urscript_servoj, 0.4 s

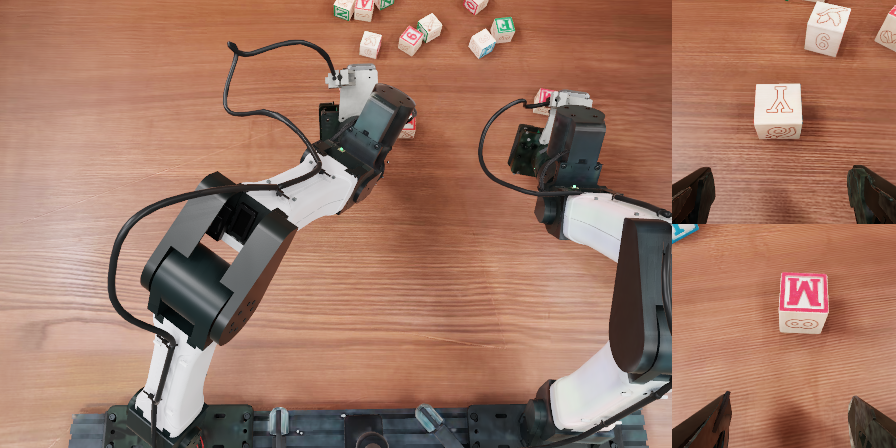R joints -4 103 43 19 5 6, 433 -290 42, 73 -14 -66, -19 -98 -1, 56. L joints -36 125 75 3 -30 -25, 476 4 53, 79 4 -62, 4 -100 -1, 60. Camera 28 30 877, 30 0 -95, 0 -100 0
servoj([-0.0617, 1.7976, 0.7440, 0.3395, 0.0911, 0.0965]) # right
rq_move(98) # right
servoj([-0.6311, 2.1740, 1.3141, 0.0560, -0.5212, -0.4433]) # left
rq_move(86) # left

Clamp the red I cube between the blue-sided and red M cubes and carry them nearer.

servoj([-0.0682, 1.7943, 0.7704, 0.3620, 0.1214, 0.1025]) # right
rq_move(89) # left
